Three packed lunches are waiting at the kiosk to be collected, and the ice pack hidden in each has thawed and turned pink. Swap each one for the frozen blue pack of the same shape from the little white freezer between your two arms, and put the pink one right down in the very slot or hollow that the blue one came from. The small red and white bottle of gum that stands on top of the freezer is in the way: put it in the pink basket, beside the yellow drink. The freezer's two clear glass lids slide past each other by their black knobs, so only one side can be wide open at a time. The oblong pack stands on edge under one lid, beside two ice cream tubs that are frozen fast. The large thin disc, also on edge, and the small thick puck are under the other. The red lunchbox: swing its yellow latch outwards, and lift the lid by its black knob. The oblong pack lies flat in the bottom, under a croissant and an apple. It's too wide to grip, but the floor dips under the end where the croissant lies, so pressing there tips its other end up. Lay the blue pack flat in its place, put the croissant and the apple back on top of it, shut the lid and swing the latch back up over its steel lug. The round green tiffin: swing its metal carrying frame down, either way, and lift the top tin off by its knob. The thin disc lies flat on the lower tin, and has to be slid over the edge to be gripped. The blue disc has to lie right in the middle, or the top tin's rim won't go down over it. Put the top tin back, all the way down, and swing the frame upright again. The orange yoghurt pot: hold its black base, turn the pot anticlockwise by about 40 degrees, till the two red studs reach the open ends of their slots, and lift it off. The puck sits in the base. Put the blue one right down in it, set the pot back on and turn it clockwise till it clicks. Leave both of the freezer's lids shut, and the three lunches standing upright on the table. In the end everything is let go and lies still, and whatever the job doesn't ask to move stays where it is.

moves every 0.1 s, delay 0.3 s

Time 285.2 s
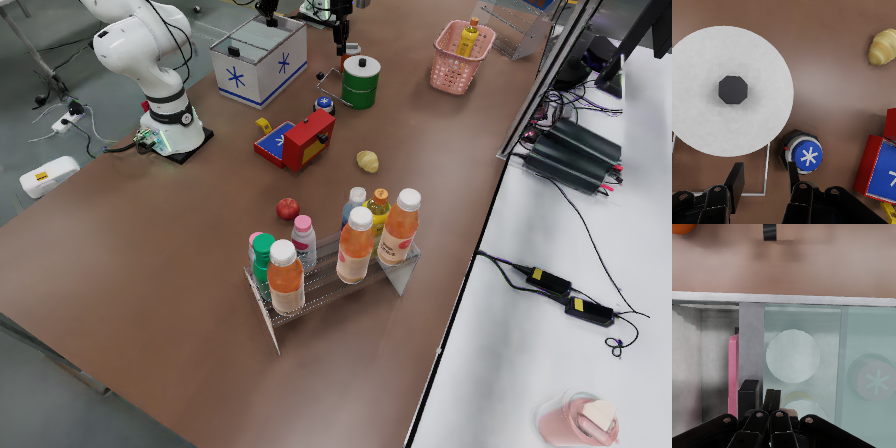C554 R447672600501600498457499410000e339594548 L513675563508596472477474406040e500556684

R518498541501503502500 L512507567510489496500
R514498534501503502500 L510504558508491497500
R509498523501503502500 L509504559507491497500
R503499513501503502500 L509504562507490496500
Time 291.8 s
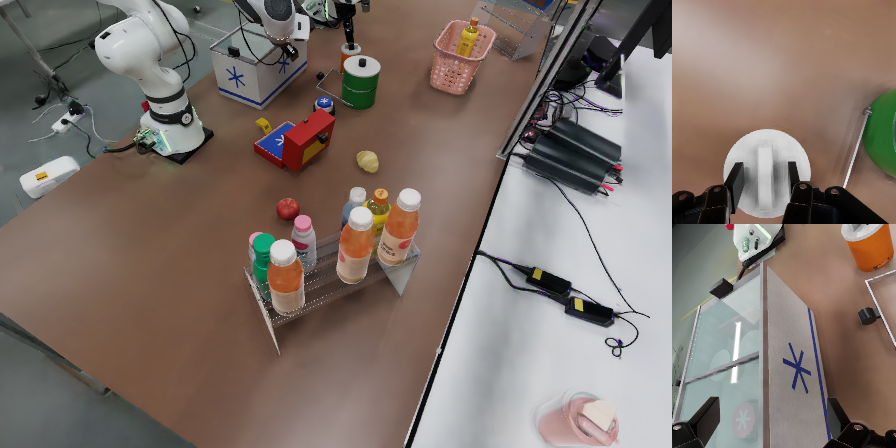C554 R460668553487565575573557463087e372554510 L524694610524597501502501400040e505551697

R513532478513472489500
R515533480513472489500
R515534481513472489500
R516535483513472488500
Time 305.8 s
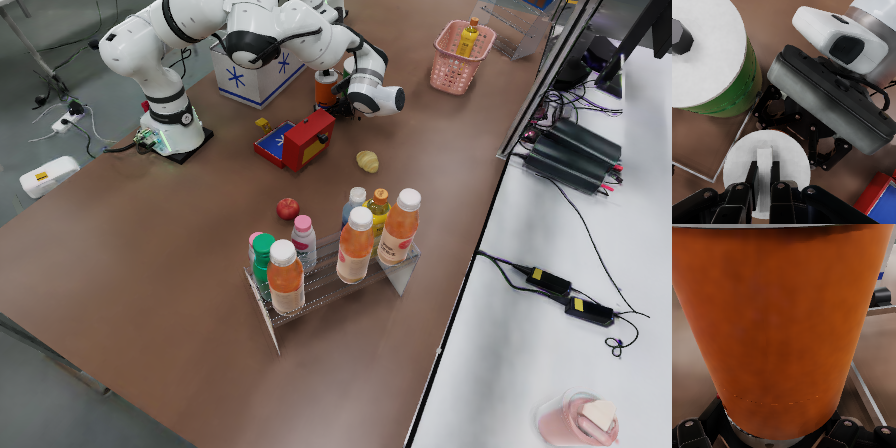C554 R496718538433554552562501579078e455606468 L500680538526597502503501400013e492584653

R499502500 L497497498
R499502500 L499499501
R499502500 L500500502
R499502500 L500500502
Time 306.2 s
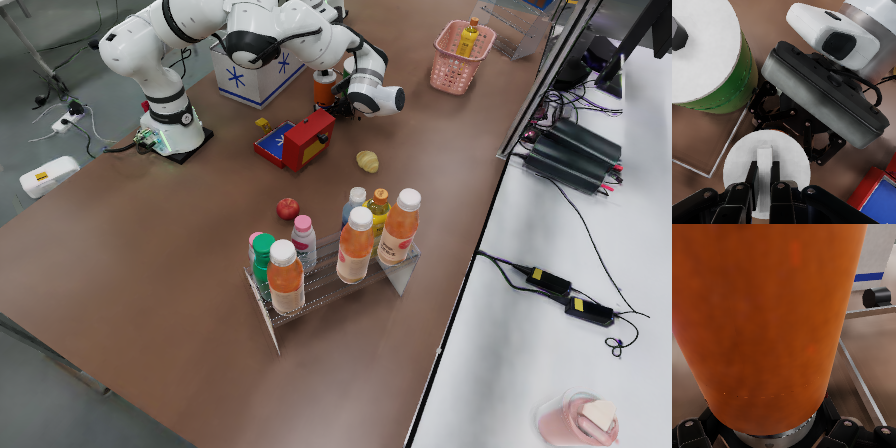C554 R496718538433554552562501579078e455606468 L499679537524597500503500400013e492584653

R499502500
R499502500
R499502500
R499502500
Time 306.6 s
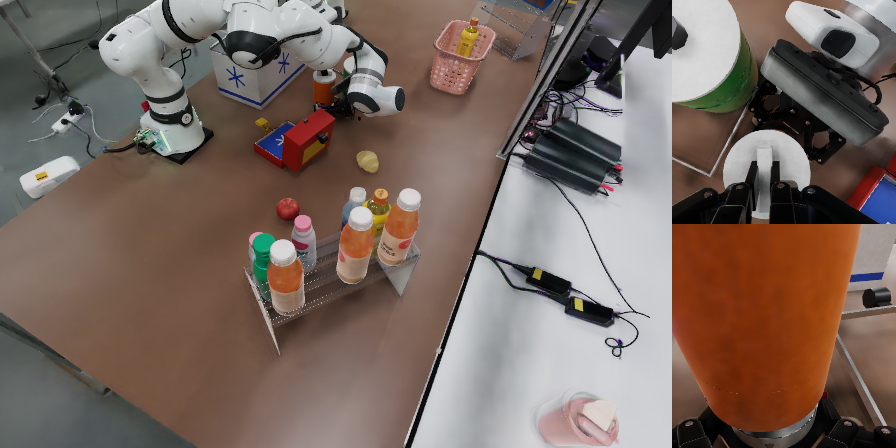C554 R496718538433554552562501579078e455606468 L499679537524597501502501400013e491585653

R499502500 L501502501
R499502500 L502505501
R499502500 L502507502
R499502500 L503509502
R499502500 L503509501
R499502500 L503509501
R499502500 L503508500
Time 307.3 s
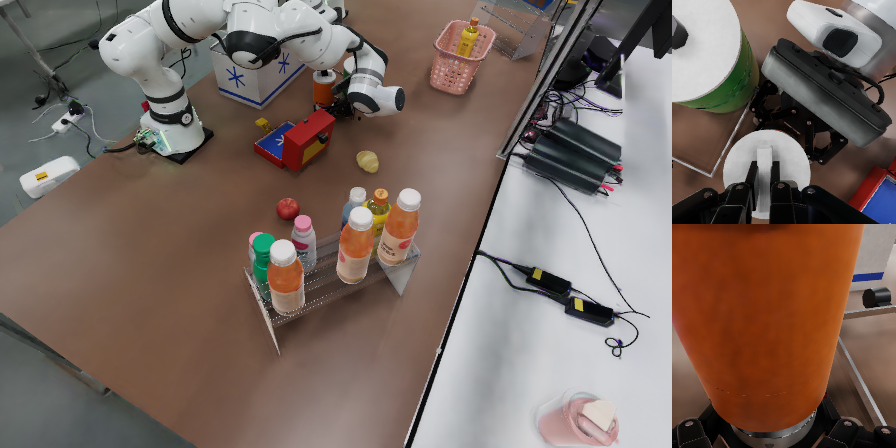C554 R496718538433554552562501579078e455606468 L499681537524597502503501400013e491585652

R499502500 L503507499
R499502500 L503507499
R499502500 L503507499
R499502500 L503507499
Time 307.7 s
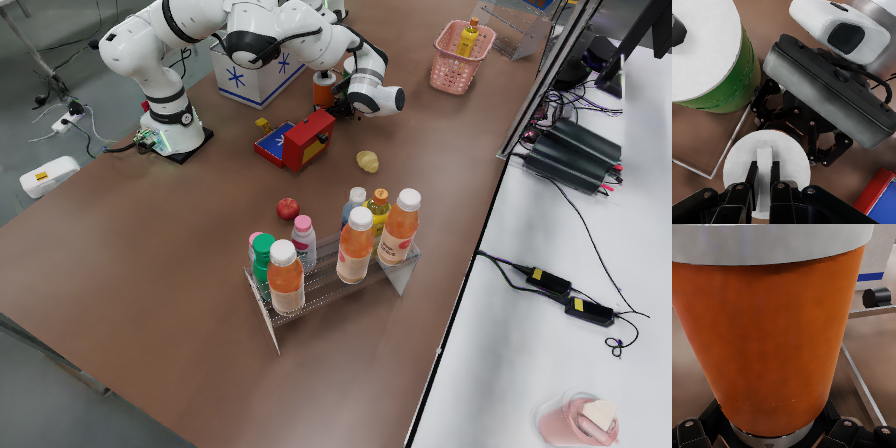C554 R496718538433554552562501579078e455606468 L499683538524597503502502400013e491586652

R499502500 L503507499
R499502500 L503507500
R499502500 L503507500
R499502500 L503507500
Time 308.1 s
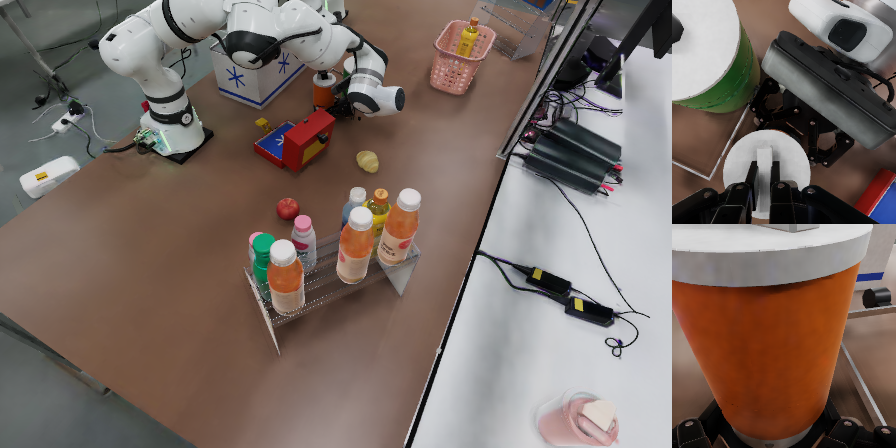C554 R496718538433554552562501579078e455606468 L499683538524597503502502400013e491586652

R499502500 L503507499
R499502500 L503507500
R499502500 L503506501
R499502500 L502506502
R499502500 L502506503
R499502500 L502506503
R499502500 L502506504
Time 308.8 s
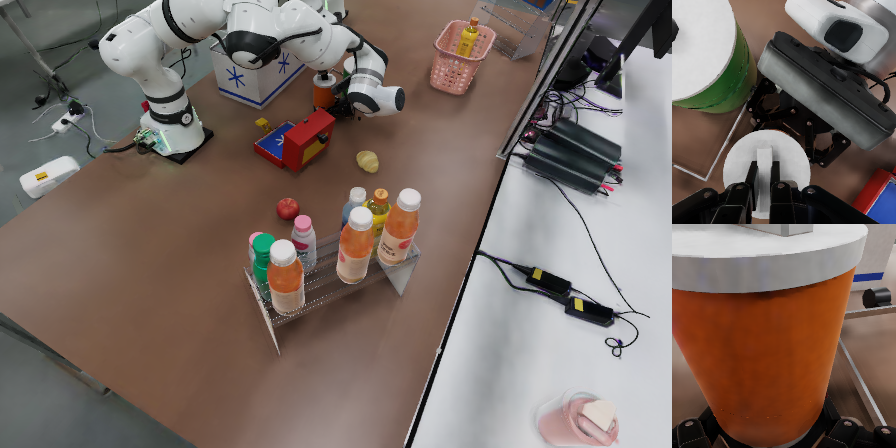C554 R496718538433554552562501579078e455606468 L499683537524597501502501400013e491586652

R499502500 L501500502
R499502500 L500493501
R499502500 L499490501
R499502500 L499490501
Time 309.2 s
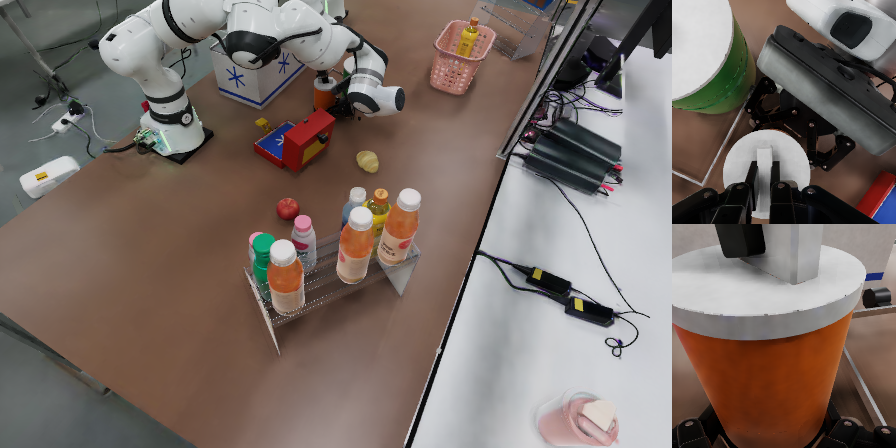C554 R496718538433554552562501579078e455606468 L499687537524597501502500400013e492586652

R499502500 L499493501
R499502500 L499498501
R499502500
R499502500 L499505501
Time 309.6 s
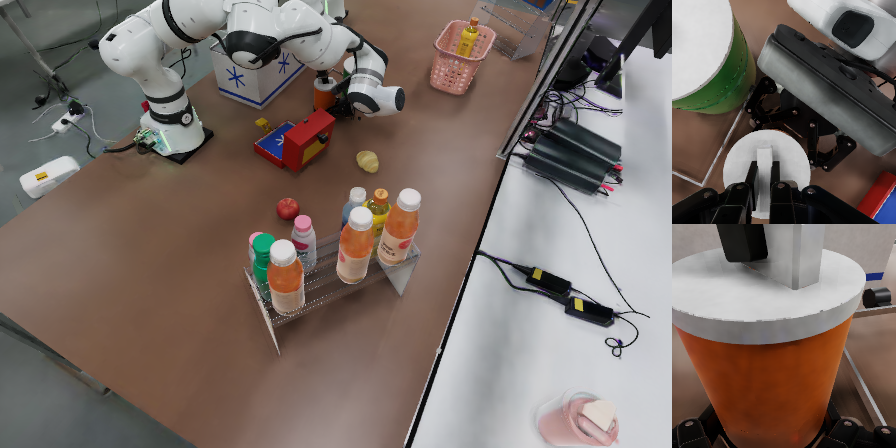C554 R496718538433554552562501579078e455606468 L499686537524597501502500400013e492586652

R499502500 L499508501
R499502500 L499508501
R499502500 L499508501
R499502500 L499508501
R499502500 L499508501
R499502500 L499508501
R499502500 L499507500
R499502500 L499504499
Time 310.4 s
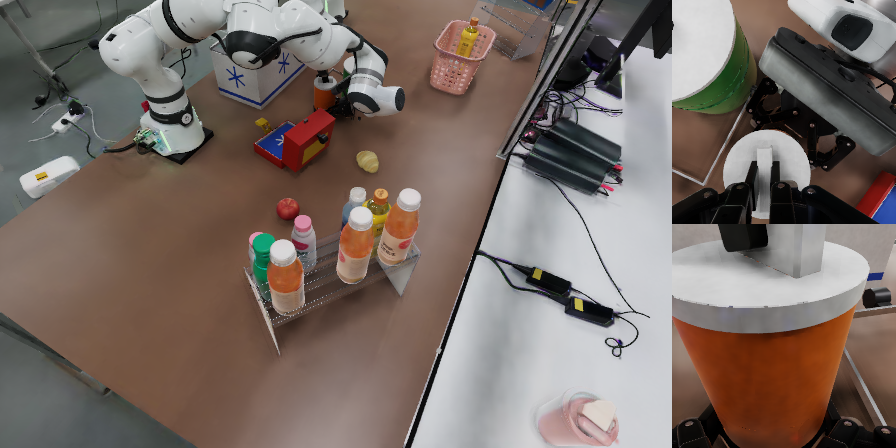C554 R496718538433554552562501579078e455606468 L499686537524597501502501400013e492586652

R499502500 L499502499
R499502500 L499502499
R499502500 L499502499
R499502500 L499502499
